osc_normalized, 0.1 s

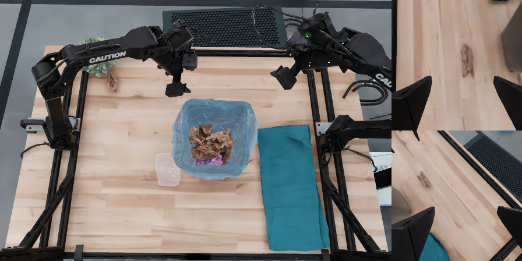R 176 -246 249, 36 45 -82, 78 -62 0, 80. L 177 32 148, -4 -50 -87, -100 10 -1, 77. Camera -298 11 1019, 32 0 -95, 1 -100 1

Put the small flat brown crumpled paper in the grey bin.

[0.000, 0.000, 0.000, 0.000, 0.000, 0.000, -0.99, -0.001, 0.004, -0.002, 0.000, 0.000, 0.000, -0.94]
